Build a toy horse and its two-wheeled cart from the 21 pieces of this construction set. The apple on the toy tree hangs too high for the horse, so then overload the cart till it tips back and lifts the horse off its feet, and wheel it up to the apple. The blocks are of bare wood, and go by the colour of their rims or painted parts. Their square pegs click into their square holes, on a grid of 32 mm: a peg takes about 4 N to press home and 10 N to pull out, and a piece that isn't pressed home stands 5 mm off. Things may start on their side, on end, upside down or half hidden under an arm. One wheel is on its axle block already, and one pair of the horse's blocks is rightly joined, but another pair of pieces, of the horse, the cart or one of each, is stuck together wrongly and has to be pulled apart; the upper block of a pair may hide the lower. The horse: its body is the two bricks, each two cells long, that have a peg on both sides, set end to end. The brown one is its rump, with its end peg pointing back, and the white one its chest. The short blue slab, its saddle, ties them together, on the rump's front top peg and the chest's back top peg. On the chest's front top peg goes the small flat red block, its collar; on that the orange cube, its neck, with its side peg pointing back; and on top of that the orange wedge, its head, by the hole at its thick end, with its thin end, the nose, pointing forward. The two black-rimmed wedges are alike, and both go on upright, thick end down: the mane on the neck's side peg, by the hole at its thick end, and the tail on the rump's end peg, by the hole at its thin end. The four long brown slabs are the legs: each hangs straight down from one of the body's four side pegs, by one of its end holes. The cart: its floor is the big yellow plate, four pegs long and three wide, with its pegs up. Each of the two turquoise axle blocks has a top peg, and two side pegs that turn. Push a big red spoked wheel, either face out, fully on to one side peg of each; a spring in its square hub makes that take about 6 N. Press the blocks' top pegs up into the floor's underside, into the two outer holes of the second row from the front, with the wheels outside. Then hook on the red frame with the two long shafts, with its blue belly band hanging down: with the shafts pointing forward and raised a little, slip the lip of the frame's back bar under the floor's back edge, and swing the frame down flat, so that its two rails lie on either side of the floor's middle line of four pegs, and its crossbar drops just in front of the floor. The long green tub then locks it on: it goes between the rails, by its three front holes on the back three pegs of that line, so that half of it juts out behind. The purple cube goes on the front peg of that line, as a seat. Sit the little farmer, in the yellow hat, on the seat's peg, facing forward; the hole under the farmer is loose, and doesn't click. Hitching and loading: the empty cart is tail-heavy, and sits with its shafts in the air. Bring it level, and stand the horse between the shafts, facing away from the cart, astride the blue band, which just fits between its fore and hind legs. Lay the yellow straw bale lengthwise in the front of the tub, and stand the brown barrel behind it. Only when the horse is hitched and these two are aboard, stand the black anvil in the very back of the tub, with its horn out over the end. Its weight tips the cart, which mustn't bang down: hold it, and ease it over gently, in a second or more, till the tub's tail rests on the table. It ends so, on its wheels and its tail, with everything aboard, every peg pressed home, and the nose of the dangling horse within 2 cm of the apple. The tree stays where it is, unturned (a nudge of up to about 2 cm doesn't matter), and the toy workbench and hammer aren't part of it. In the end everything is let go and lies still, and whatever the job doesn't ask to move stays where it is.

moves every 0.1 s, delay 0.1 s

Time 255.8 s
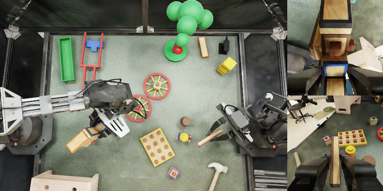C581 R554677237423539449543473414015 L459673245458573447435517574031

R463452498464522504490 L524485496461490474490
R460450505462520504490 L528485501463488471490
R455451512461518503490 L533488509467484469490
R450450518461516503490 L537490515469481468490
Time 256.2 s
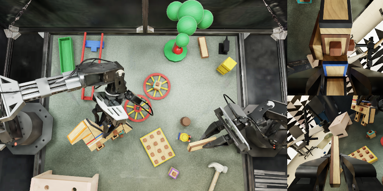C581 R542660237410513458525437427015 L467668245486553417443565551031

R443457525460515502490 L540493525474477467490
R438461528460514502490 L542496532477474466490
R433475532462515501490 L542502542482470467490
R430485534464514500490 L542508551486467468490
